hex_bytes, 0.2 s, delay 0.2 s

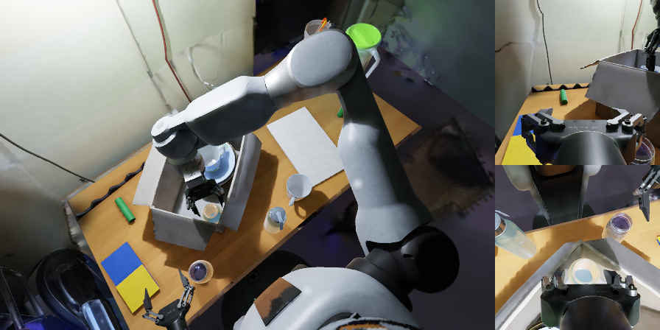R -113 785 179, 17 91 -38, -91 0 -41, 69. L -248 813 -12, -48 27 84, 87 -2 50, 102. Camera 963, 0 92 39, 100 0 0

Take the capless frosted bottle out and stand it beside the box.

800800800800800800B9C800800800800800800000
